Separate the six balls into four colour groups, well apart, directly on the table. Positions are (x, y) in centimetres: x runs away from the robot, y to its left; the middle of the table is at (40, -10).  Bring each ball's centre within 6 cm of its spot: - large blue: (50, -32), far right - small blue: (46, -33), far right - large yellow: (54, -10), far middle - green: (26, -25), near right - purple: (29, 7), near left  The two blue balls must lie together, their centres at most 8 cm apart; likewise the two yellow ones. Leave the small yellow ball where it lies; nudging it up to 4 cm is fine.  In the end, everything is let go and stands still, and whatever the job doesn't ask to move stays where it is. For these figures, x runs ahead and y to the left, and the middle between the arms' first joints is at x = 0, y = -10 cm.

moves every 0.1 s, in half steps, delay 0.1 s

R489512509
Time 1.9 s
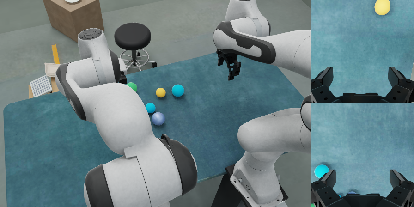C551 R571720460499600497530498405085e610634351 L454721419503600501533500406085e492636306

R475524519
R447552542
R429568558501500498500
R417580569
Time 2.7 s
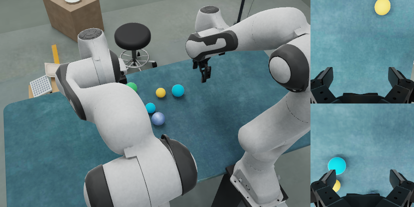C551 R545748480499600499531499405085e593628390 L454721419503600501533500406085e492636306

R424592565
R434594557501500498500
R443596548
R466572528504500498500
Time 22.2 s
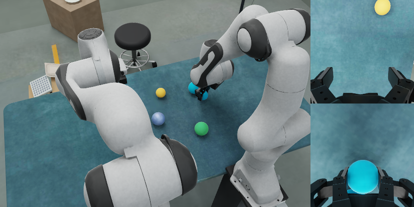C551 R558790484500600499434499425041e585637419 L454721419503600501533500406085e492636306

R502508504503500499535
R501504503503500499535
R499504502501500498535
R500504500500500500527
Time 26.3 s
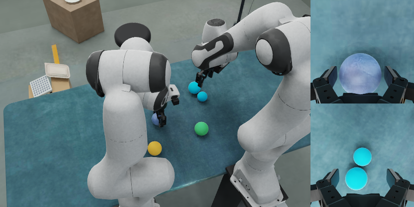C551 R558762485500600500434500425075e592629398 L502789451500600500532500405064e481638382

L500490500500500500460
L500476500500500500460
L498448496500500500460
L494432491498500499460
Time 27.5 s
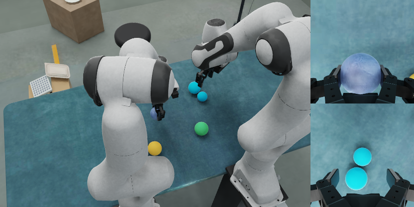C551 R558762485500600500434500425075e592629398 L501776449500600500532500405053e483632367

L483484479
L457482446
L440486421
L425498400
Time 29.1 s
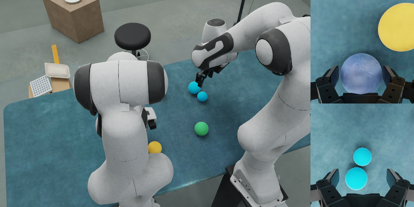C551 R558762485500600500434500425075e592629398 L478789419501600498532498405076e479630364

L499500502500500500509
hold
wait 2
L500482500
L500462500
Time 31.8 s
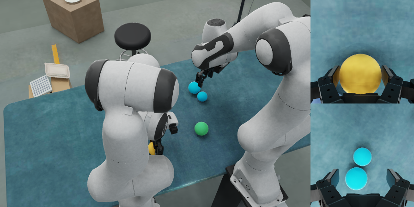C551 R558762485500600500434500425075e592629398 L498790411498600491532492406055e486630360

L498474499500500500460
L499448504503500499460
L500432507506500499460
L500444510506500499460
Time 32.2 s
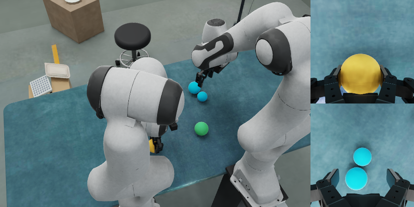C551 R558762485500600500434500425075e592629398 L498783412499600492532493406052e488628352

L498464506
L499490504
L501496503
hold
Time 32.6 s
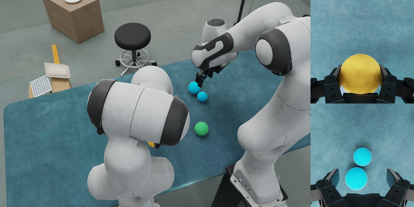C551 R558762485500600500434500425075e592629398 L498776414499600494532495406052e490628341

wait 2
L497490515506500499490
L496480531511500498490
L493480575509500497490
L491486605504500498490
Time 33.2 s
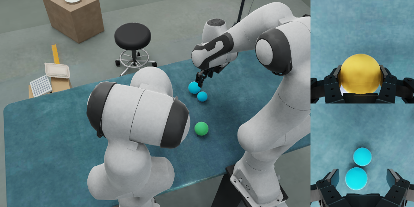C551 R558762485500600500434500425075e592629398 L497773420500600500532500405052e488628344

L488494635
L488500635
L489500633
L488502635
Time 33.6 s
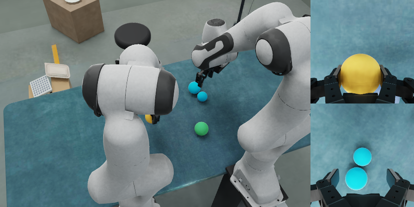C551 R558762485500600500434500425075e592629398 L495772449501600500532500405052e482631364

L486512634
L488520632
L490542621
L490558614
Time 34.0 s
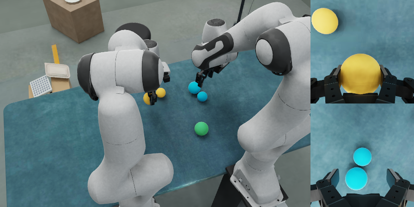C551 R558762485500600500434500425075e592629398 L492775473501600500532500405052e476639382

L493566570
L496562534
L498540506
L499526504
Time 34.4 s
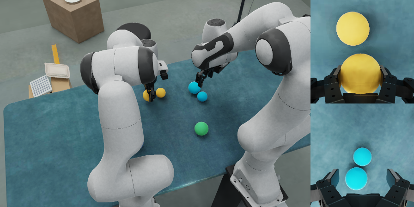C551 R558762485500600500434500425075e592629398 L491787485501600499532499405052e473650397

L498512503502500501533
L498506503502500501533
L499502502502500501533
L499504502500500500526
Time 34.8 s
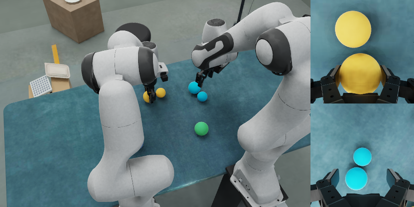C551 R558762485500600500434500425075e592629398 L491789485501600500532499405063e474651398

L499502502500500500518
L499502502500500500509
hold
hold
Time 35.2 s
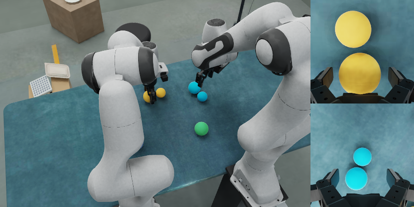C551 R558762485500600500434500425075e592629398 L491789485501600500532499405085e474651398

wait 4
L500486500
L500472500
L499436497
L502412494
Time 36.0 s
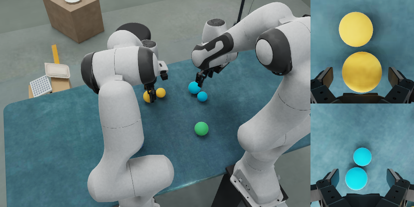C551 R558762485500600500434500425075e592629398 L491784486500600500532500405085e474648394

L491396477
L481398460
L469418443
L468434437
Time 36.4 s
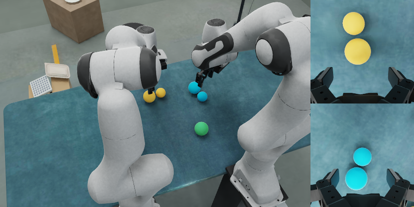C551 R558762485500600500434500425075e592629398 L487763480500600500532500405085e476638382

L478462451
L486478467
L497494486
L500498493
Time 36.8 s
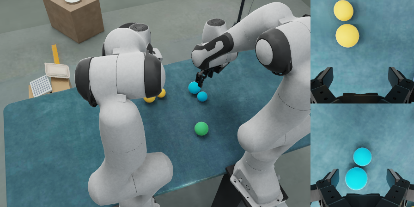C551 R558762485500600500434500425075e592629398 L483757473500600500532500405085e477633372

hold
hold
hold
hold
hold
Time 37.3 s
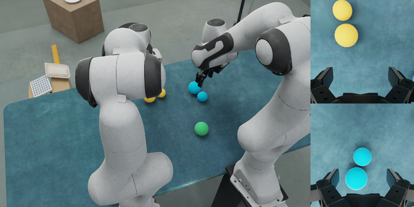C551 R558762485500600500434500425075e592629398 L483757473500600500532500405085e477633372

hold
hold
hold
hold
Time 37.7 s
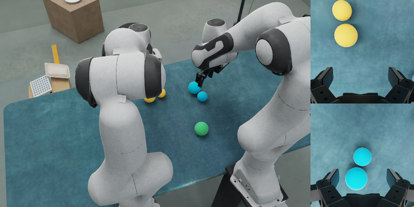C551 R558762485500600500434500425075e592629398 L483757473501600500532500405085e477633371

hold
hold
hold
hold
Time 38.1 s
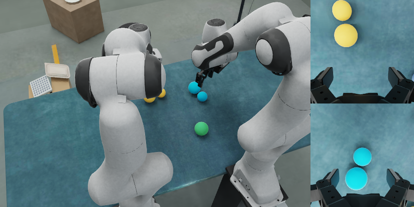C551 R558762485500600500434500425075e592629398 L483757472501600500532500405085e477633371

done
